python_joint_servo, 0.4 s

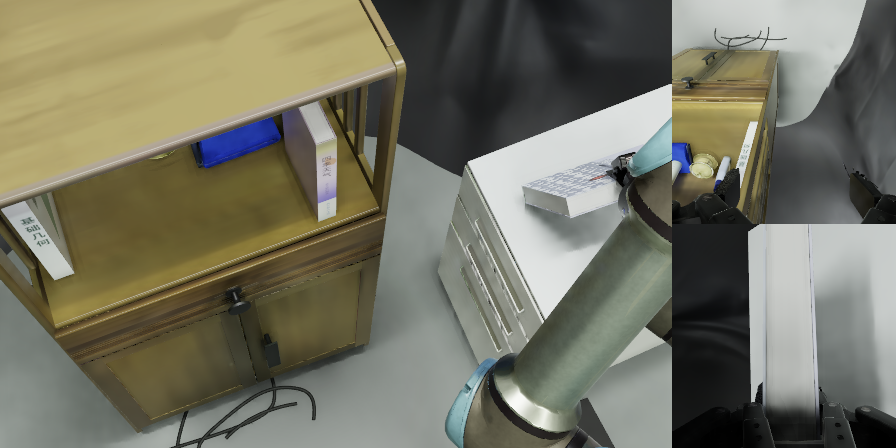R joints 25 -57 139 -205 -63 -139, 438 -653 2, 60 -26 -75, -77 3 -63, 36. L joints 72 -126 111 -103 -83 -15, 375 356 435, 48 -2 -88, 1 100 -2, 88. Camera -12 37 1215, 41 -17 -89, -38 -93 0
right.servo_j([0.430, -0.995, 2.421, -3.581, -1.107, -2.434])
right.gripper.move(0.036)
left.servo_j([1.259, -2.205, 1.941, -1.802, -1.454, -0.269])
left.gripper.move(0.088)

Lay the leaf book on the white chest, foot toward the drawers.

right.servo_j([0.419, -0.974, 2.422, -3.616, -1.096, -2.447])
right.gripper.move(0.000)
